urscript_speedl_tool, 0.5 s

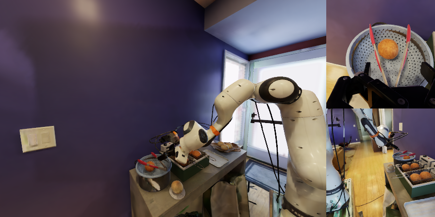R -9 409 681, -60 61 52, 65 0 76, 87. Camera 637, 0 12 99, 100 1 0

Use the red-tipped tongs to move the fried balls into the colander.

speedl(in_tool([-0.055, 0.006, 0.142, -0.05, -0.01, 0.04]), a=5)
rq_move(0)
